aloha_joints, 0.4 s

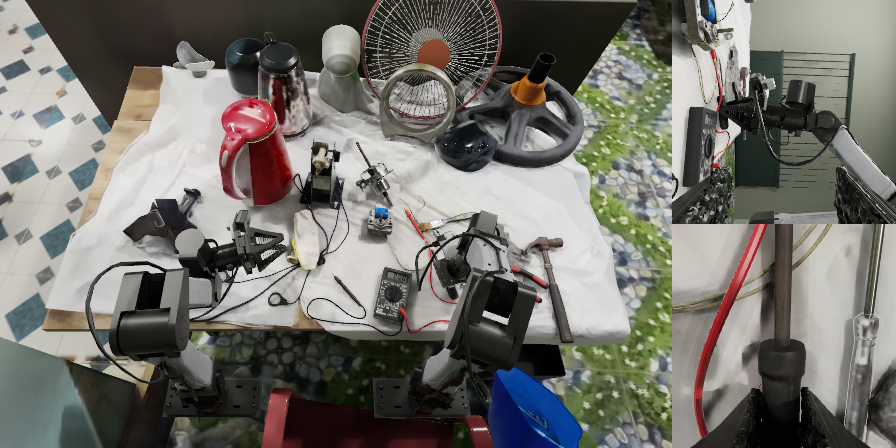R joints -21 95 54 -42 -6 -40, 280 -320 17, 14 6 -99, 31 -95 -1, 21. L joints 5 97 24 69 78 -88, 301 89 157, 29 -96 0, 2 1 100, 53. Camera -101 -21 968, 49 -2 -87, 0 -100 2
[0.090, 1.685, 0.422, 1.206, 1.359, -1.537, 0.57, -0.369, 1.657, 0.934, -0.729, -0.112, -0.692, 0.23]

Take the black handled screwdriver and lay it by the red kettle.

[0.089, 1.684, 0.424, 1.208, 1.359, -1.535, 0.57, -0.368, 1.657, 0.934, -0.729, -0.110, -0.690, 0.00]
